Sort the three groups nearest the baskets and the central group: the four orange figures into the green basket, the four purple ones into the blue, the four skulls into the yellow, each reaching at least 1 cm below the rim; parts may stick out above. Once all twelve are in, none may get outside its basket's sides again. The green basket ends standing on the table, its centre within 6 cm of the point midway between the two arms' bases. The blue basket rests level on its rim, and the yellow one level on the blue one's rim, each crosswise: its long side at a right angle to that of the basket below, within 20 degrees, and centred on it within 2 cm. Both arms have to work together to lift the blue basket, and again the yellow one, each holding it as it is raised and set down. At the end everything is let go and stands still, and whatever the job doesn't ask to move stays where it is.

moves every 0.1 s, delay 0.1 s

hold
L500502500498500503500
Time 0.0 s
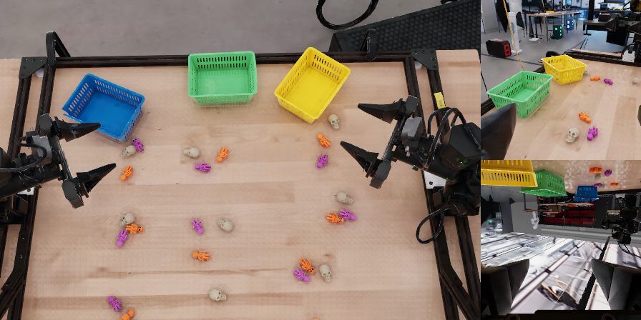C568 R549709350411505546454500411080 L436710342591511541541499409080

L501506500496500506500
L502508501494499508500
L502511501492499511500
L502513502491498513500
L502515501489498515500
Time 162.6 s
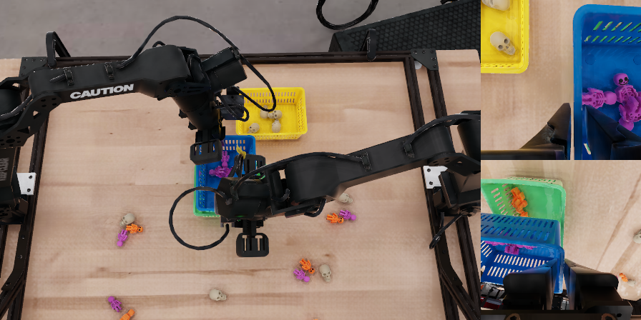C568 R493728314451586513501515401006 L489727349530594487501487401005

R502503497 L502503497
R502502497 L502503497
R502502497 L502502497
R501503498 L501502498
R501503499 L502503498
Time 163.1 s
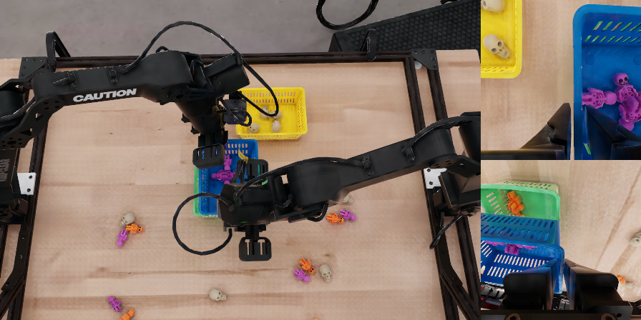C568 R494729312451586513501515401006 L490728348530594487501487401005

R501504499 L501505498
R500504498 L501505499
R500503499 L500505498
R501504500 L501504499
R501503500 L500503499
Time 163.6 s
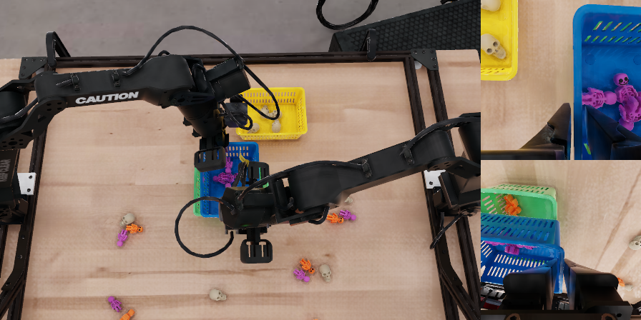C568 R494731312451586513501515401006 L491730347530594487501487401005

hold
hold
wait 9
R500500499499500500525 L500501499500500500525
R500500500499500500525 L500501499500500500525
R500499500500500500519 L500500499500500500519
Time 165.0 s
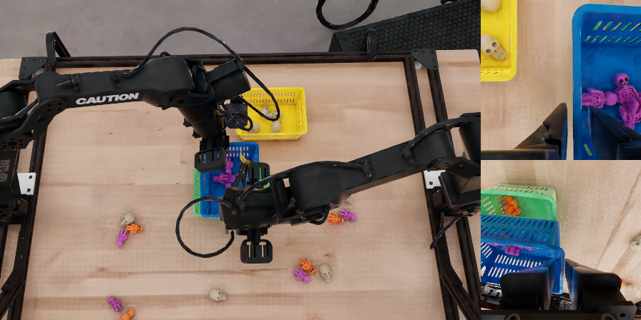C568 R494732312451586513500514401018 L491731347531594488500487401018

hold
hold
hold
hold
R504489500 L497489504
R509479501 L494478506
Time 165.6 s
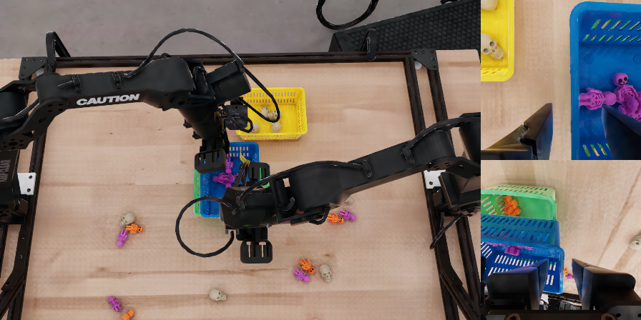C568 R494731312451586513500514401029 L491731347530595487500487401029

R517473501499501494500 L488473511
R524474502499502488500 L484475514
R530475502500502485500 L479476518
R534477503500502485500 L477476521
R520484501500501492500 L486485513
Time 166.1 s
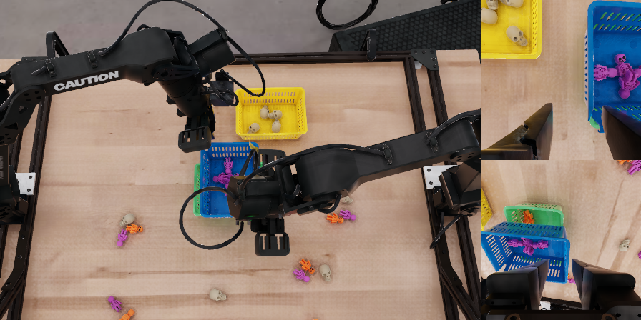C568 R505719313465593514500514401029 L484718354530594488501487401029

R506494500 L495495504
hold
hold
hold
hold
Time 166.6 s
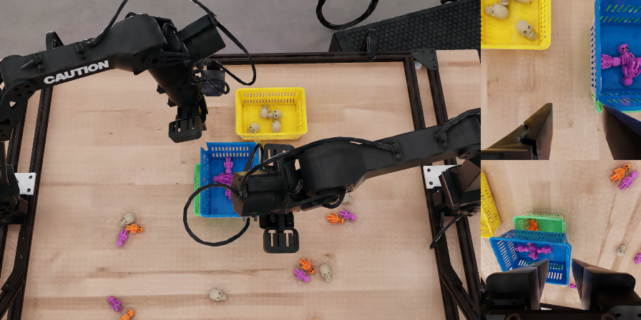C568 R508716313470594514500514401029 L481716356531594488500487401029

hold
L507504506499500499500
L524515523499499493500
L542527544499498487500
L550538558500498483500
L545541563501498482500
L534537558501498484500
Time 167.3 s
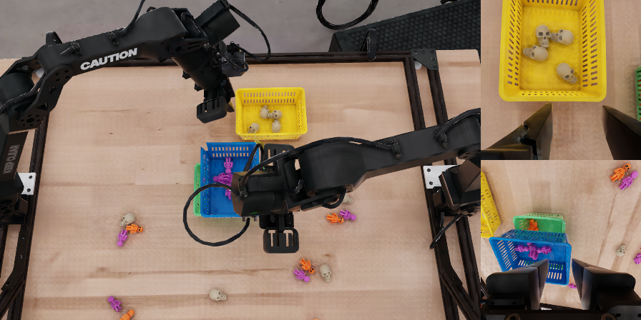C568 R508716313470594514500514401029 L497728374547587488501486401029

L520525538501499489500
L508510517501500495500
L502501503
hold
hold
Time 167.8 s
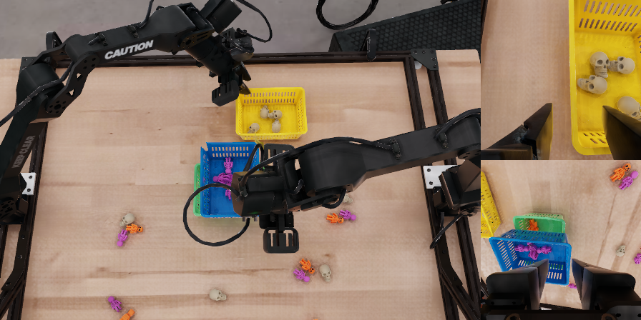C568 R508716313470594514500514401029 L504737387558581489501486401029

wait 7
R500503507
R501513526
R504523552500501499500
R510532570
R520536578
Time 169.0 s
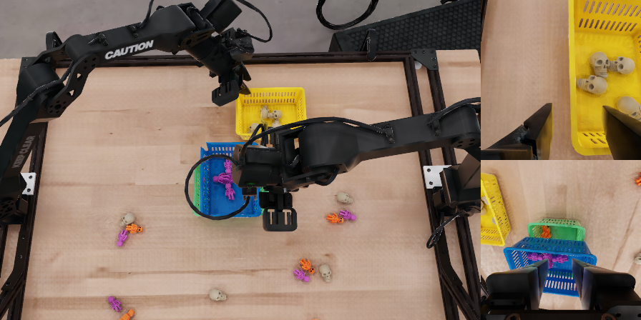C568 R509723327471595514499514401029 L504737387558581489501486401029

R528537576501499500500
R533533568
R531526551501499501500
R521516529
R509506511
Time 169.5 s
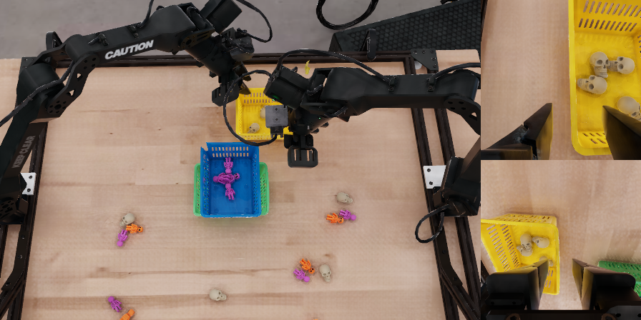C568 R523739359471595513500514401029 L504737387558581489501486401029

R501500502
hold
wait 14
R499503500 L502502499
R498505500 L505505498
R499507501 L506505499
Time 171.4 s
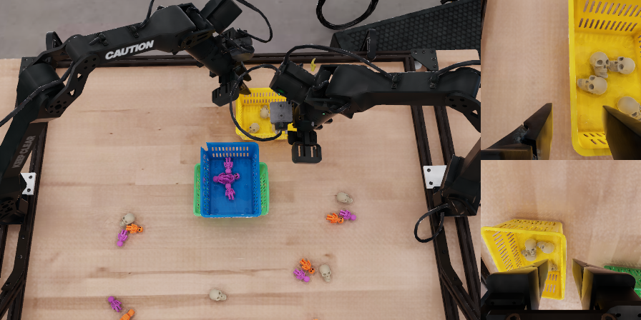C568 R524740360470595513500514401029 L504738387558581489500486401029

R499506501 L505504500
R499506500 L505503500
R499505500 L504503499
R499505500 L504504500
R499505501 L503504500
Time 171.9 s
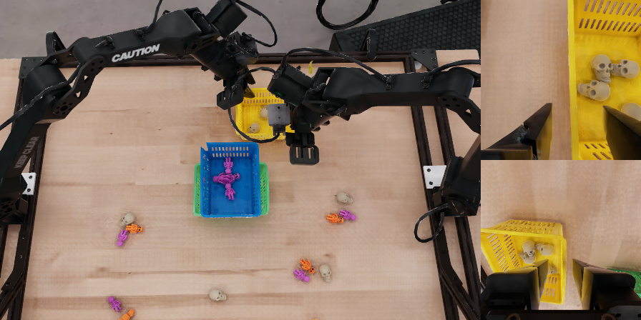C568 R523742361470595513501514401029 L506740386558581489500486401029

R499504501 L503504500
R500505500 L503502500
R500505500 L503503501
R499504501 L504503500
R500505501 L503504500
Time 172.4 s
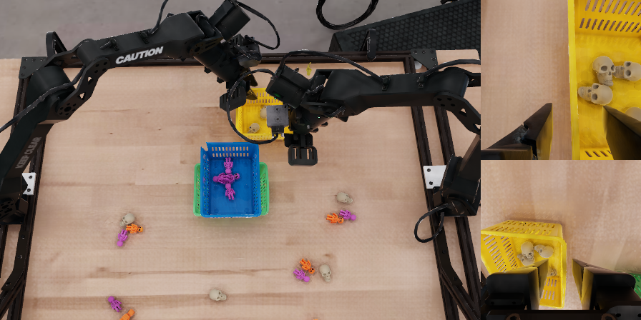C568 R523744361470595513501514401029 L508742386558581489500486401029

R499504501 L503503499
R499504500 L503503501
R499505500 L504503500
R500504501 L502503500
R500502501
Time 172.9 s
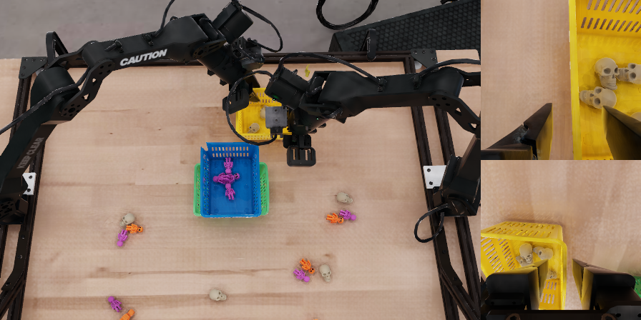C568 R522746361470595513501514401029 L509744386558581489500486401029

hold
hold
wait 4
R500500500500500500471 L500500500500500500471
R500500500500500500471 L501499499500500500471
R500500500500500500482 L500500500500500500483
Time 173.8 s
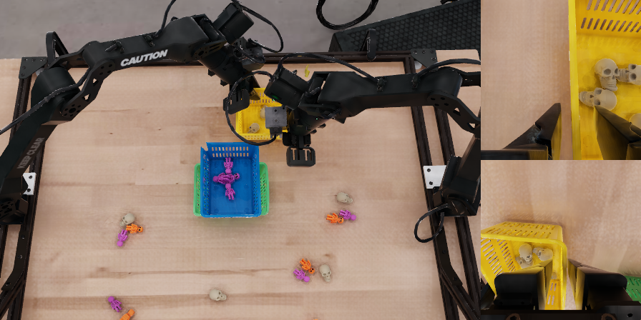C568 R522746361470595513501513401012 L509744386558581489500487401011

R501500501501500500495 L500501499500500500495
R500499500501500500495
R500500500500500500495
R500496500 L500495499
R500490501 L500491499
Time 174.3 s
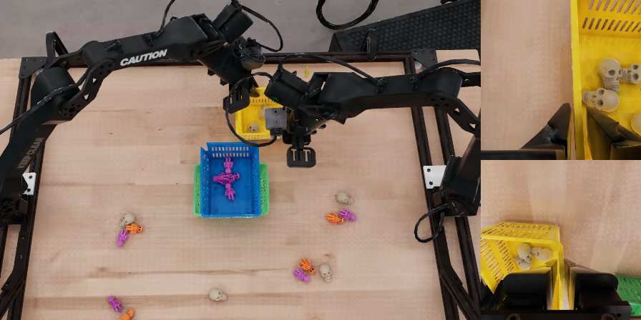C568 R522746361470595513501514401005 L509744386558581490501487401005

R499485500 L500485499
R499481499 L499482499
R498473496 L498474495
R497466493 L496466493
R495463490 L494464489
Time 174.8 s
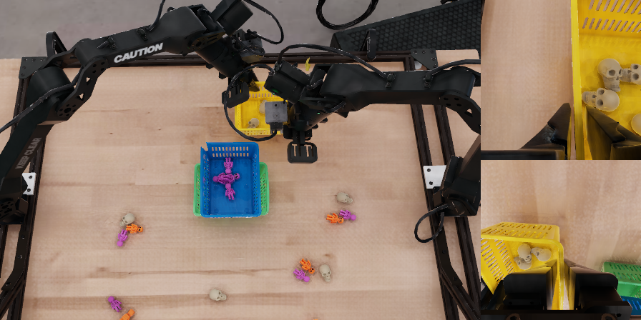C568 R522737360470595512501513401005 L508735385558581490501487401005

R494463488 L493465487
R492465484 L491467483
R491467482 L490468481
R490469480 L489471478
R489471478 L488473477
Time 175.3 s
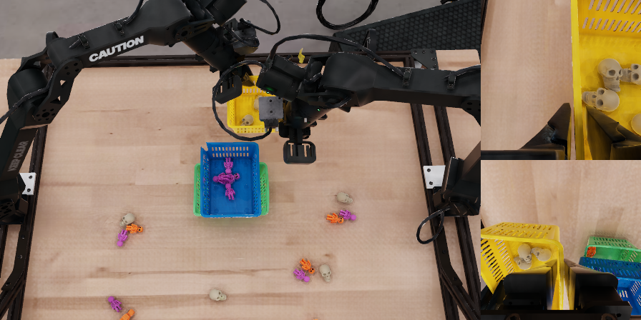C568 R518720352471595513501514401005 L505718378558581490501487401005

R487472475 L487475475
R487474475500501501495 L486476474
R492485485 L491487484
R497495496 L497497495
hold
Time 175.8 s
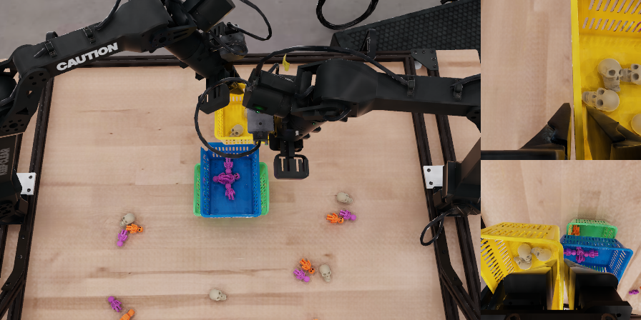C568 R513709342470595513501514401005 L500707368558581490501487401005

hold
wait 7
R497500495 L498500494
R495500490 L496500490
R493500488 L494501487499500500496
R494501488 L494501488
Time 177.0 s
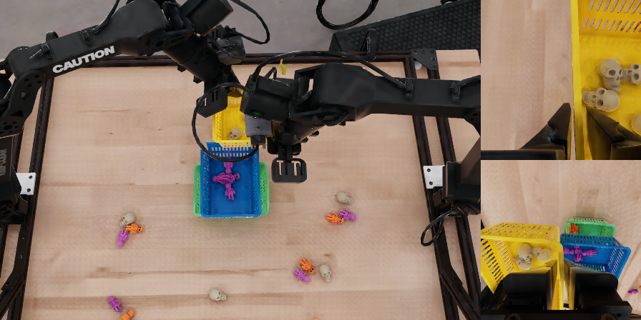C568 R512709340470595513501514401005 L499708366558581490501487401005

R493500488 L494501488
R494500487 L494501488
R494499488 L494501488
R493500488 L494501489
R493501488499500500495 L494501489
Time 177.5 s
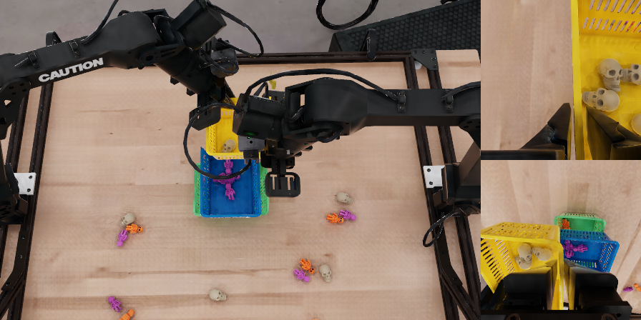C568 R509709334470595513501514401005 L496708360558581490501487401005

R494501488 L494501488
R494501488 L494501488
R494501488 L494502488
R493501488 L494502489
R493501488 L494502489
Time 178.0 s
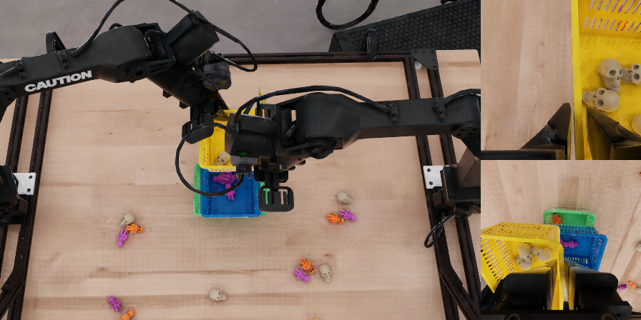C568 R506710328470595513501514401005 L493709354558581490501487401005

R493502488 L494503489499500501496
R494502489 L495503488
R496502493 L497502493
R497502494 L497502494
R496503493 L496502493
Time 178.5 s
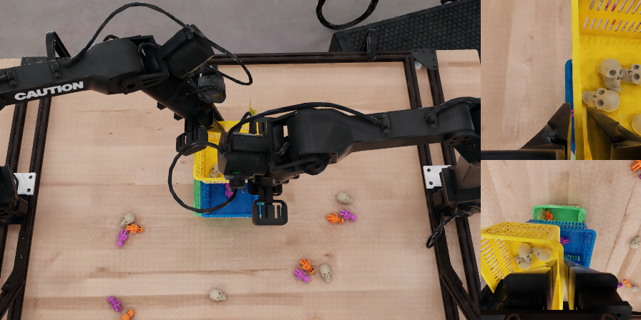C568 R503711323470595513501514401005 L490710349558581489501486401005

R496503494 L496503493
R496502493 L497503494
R497503494 L497503494
R497503495 L497504495
R497503496 L497503495
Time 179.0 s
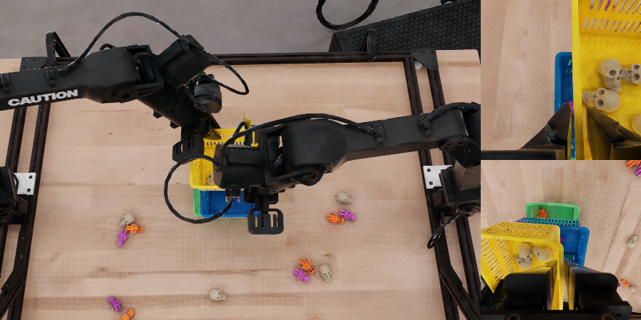C568 R502713320470595513501514401005 L489711345558581490501486401005

R498503496 L498502496
R498503496 L498503496
R498504497 L499504497
R498504497 L499503497
R499503497 L498503497
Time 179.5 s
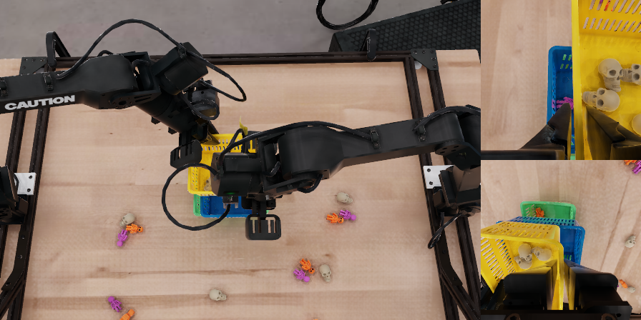C568 R501714318470595513501514401005 L488713344558581490501487401005

R498502498 L498502498
R499503498 L499503498
R499504498 L499504499
R499504499 L500505499
R499505500 L499504499
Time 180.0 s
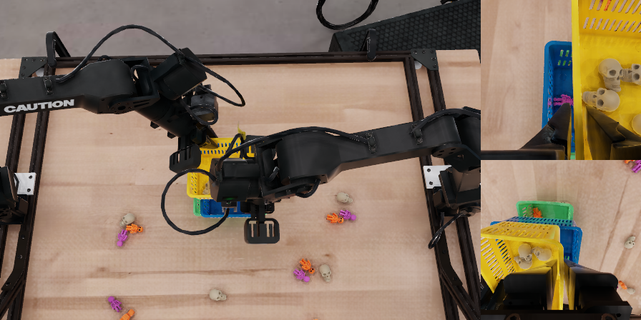C568 R500716317470595513501514401005 L487714342558581490501487401005

R499505500 L499505499
R499504500 L500504499
hold
L499502500
hold
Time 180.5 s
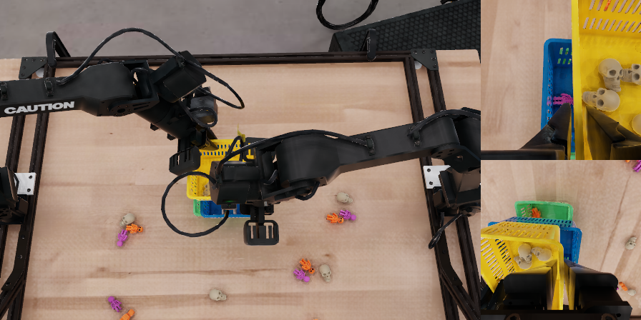C568 R500717317470594513501514401005 L487715342558581490501487401005

hold
R500501500499500500525 L500501500500500500526
R500502500500500499525 L500501499500500500526
R500501500500500500519 L500500500499500500519
R501501498 L499501502
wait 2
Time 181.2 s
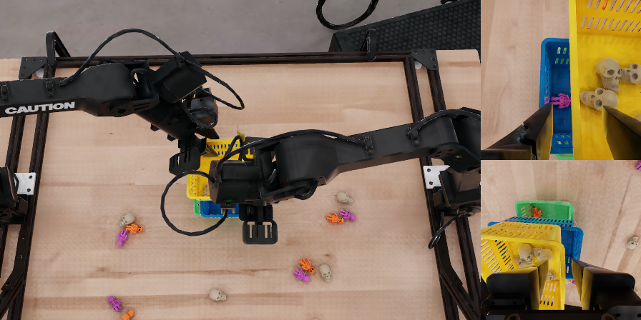C568 R500717317470594514500514401028 L487716342558581489500486401029

hold
R504488498 L493490502
R509478496 L486481503
R509473496 L481476504
R508475496 L481475503
R507477497 L480475503
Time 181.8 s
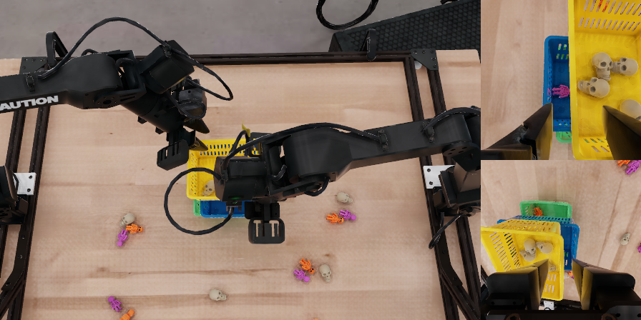C568 R502709316470594513500514401028 L482709343558581489501486401029

R508477497 L481475502
R505486499 L489485502
R502495499 L496494501
hold
hold
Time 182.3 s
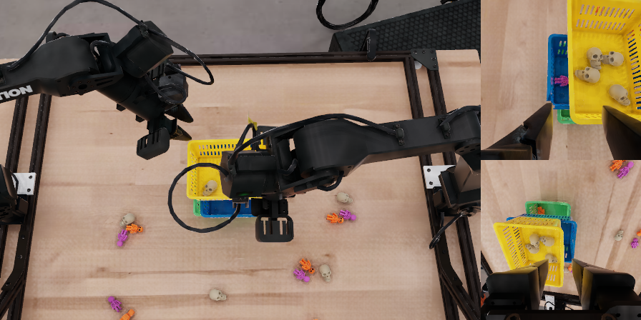C568 R505702315469594513500514401028 L476701344558581489501486401029

hold
hold
hold
hold
hold
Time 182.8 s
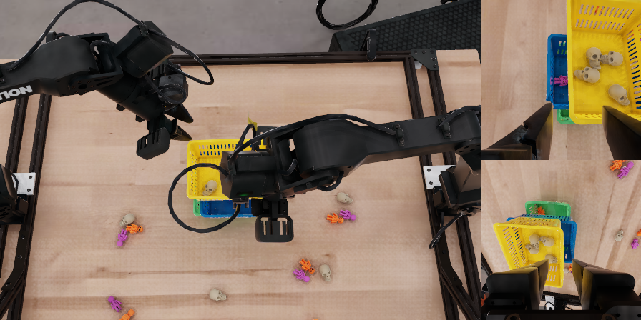C568 R505702315469594513500514401028 L476701344558581489501486401029

hold
hold
hold
hold
hold
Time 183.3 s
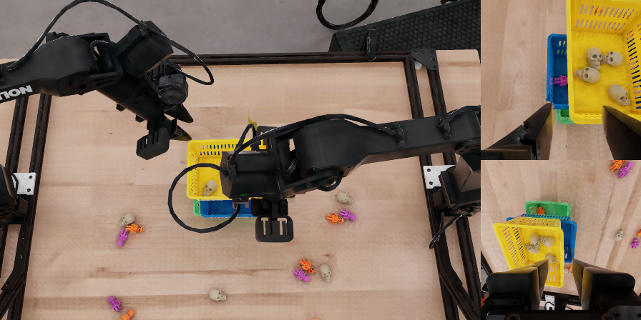C568 R505702315469594513500514401028 L476701344558581489501486401029

done
